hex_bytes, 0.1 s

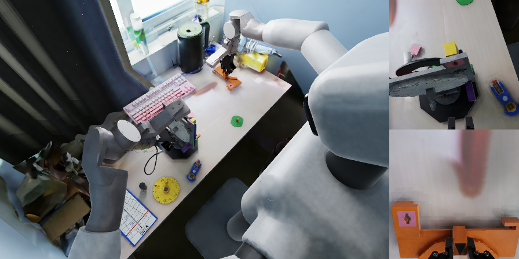R 169 743 804, 0 100 1, -65 -1 76, 16. L -71 586 326, 39 80 46, 58 18 -80, 11. Camera 798, 0 85 52, 100 0 0

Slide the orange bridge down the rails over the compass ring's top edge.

8877CF7DD7FE8C381DFFF800800800800800800D75
